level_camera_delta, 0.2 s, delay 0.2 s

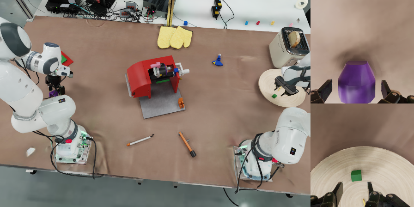R 799 1028 597, 4 100 0, -58 3 82, 44. L -633 1072 591, -28 89 -37, 82 2 -57, 85. Camera 1110, 1 90 44, 100 -1 0

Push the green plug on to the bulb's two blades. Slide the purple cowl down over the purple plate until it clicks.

R493505494505490495501 L498498498499500500500
